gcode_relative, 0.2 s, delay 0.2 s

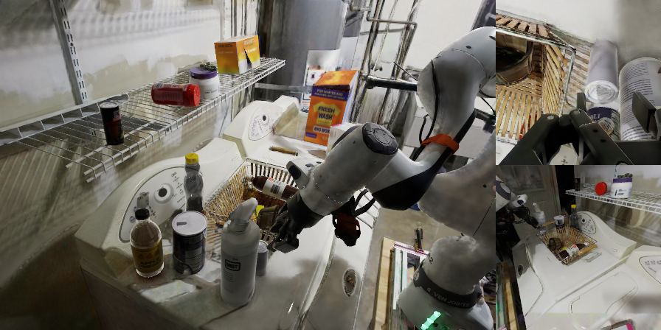R 405 157 127, 47 0 -88, -25 96 -13, 50. Camera 270 648 634, 34 -78 -52, -91 -42 5

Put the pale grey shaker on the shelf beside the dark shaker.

G91 G1 X6.0 Y-0.6 Z-11.0 A0.0 B0.2 C0.0 S50.4
